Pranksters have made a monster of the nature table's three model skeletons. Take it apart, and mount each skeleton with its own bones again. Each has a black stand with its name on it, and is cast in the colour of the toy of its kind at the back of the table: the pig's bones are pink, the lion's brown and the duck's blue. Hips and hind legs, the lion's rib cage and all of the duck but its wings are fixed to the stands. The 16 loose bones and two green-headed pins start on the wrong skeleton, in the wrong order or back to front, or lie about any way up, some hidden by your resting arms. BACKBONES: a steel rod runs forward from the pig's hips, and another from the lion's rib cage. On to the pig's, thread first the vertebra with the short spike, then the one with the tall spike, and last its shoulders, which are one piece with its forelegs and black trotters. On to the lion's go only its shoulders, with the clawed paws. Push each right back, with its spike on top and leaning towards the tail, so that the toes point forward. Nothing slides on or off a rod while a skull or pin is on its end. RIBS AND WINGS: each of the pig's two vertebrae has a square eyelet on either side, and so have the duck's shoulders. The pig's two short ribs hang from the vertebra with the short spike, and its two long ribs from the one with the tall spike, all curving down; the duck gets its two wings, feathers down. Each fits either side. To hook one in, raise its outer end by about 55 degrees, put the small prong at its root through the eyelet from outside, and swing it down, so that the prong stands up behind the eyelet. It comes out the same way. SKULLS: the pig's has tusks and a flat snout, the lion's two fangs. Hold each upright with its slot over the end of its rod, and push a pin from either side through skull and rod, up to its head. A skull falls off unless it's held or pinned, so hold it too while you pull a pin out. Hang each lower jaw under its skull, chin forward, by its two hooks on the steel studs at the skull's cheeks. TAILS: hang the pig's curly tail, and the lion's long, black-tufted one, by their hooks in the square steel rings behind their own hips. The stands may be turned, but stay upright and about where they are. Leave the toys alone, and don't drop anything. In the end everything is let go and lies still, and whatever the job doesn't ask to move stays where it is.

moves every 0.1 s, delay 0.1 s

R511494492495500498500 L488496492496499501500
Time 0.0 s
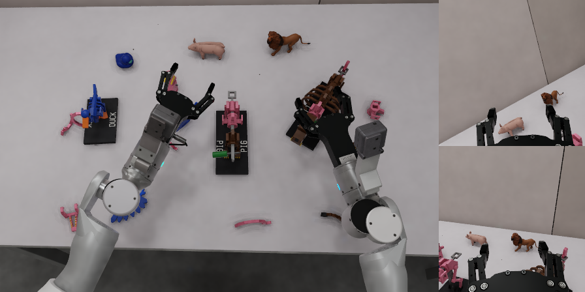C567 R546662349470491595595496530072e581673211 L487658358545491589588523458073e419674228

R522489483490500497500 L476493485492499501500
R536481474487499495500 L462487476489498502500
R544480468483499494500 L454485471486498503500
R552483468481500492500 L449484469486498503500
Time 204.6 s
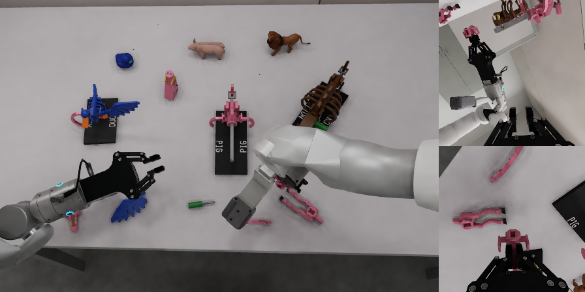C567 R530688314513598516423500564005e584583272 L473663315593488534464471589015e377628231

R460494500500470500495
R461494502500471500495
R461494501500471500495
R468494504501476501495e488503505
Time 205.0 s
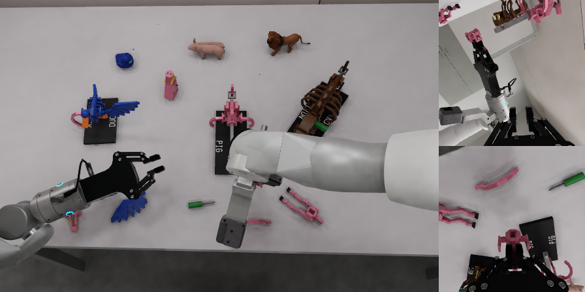C567 R514686314506598519403501524005e576581275 L473663315593488534464471589015e377628231

R474495507501481501495e491505504
R485499510500490500495
R494500513
R498500509
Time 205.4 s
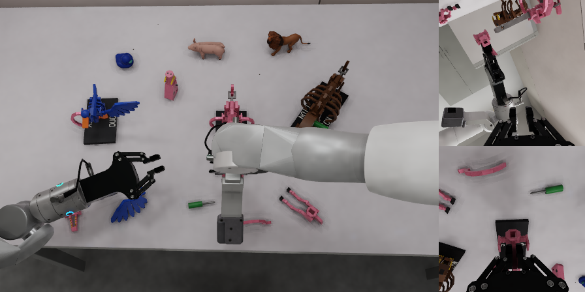C567 R505685318501598521400501501005e572582276 L473663315593488534464471589015e377628231

R499500503
hold
hold
R499501502
R498501505
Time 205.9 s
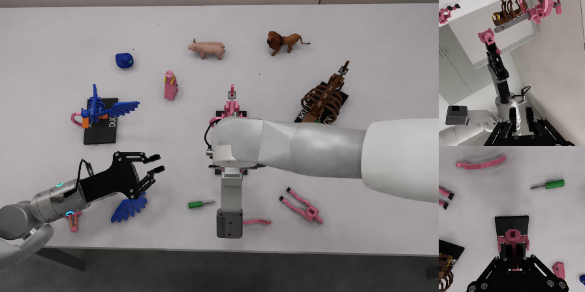C567 R505684319501598521400501502005e571583277 L473663315593488534464471589015e377628231

R498501507
R499500508
R500500508
R499500508
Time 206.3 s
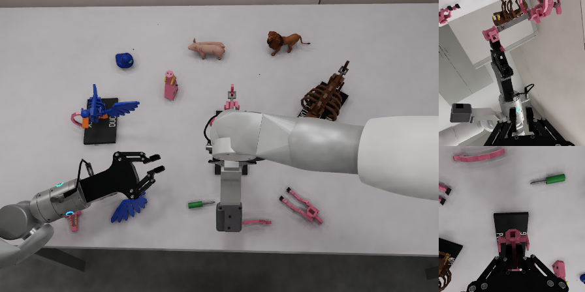C567 R505685322501598521400501501005e570583277 L473663315593488534464471589015e377628231

R499501508
R499501509
R500501510
R500500510
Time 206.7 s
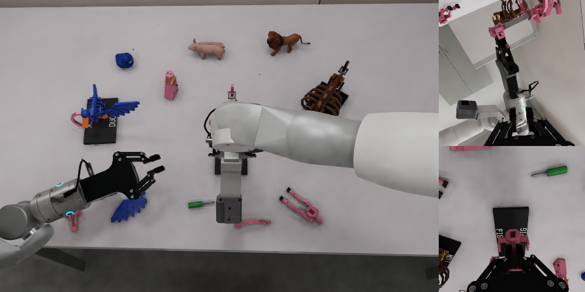C567 R505685326501598521400501501005e569584278 L473663315593488534464471589015e377628231

R499500513
R499501515
R500501517
R500500517
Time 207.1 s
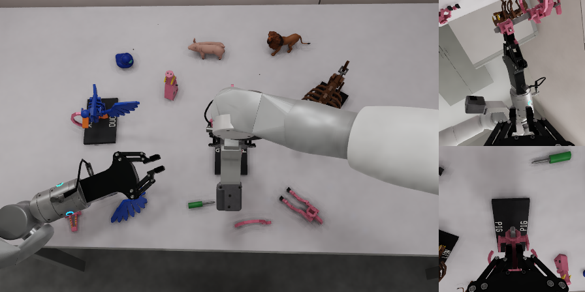C567 R505685331501598521400501501005e568586278 L473663315593488534464471589015e377628231

R499500516
R499501514e497511503
R499501510e500510503
R499501508
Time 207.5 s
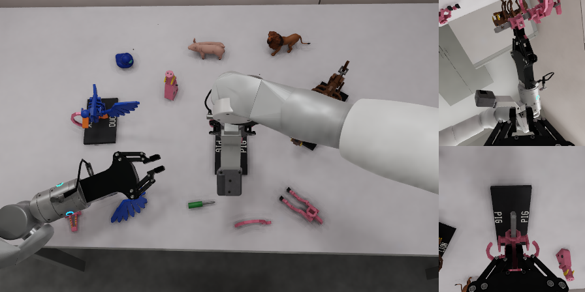C567 R505685337501598521400501501005e566588279 L473663315593488534464471589015e377628231

R500500508
R499500507
R499500507
R499500507
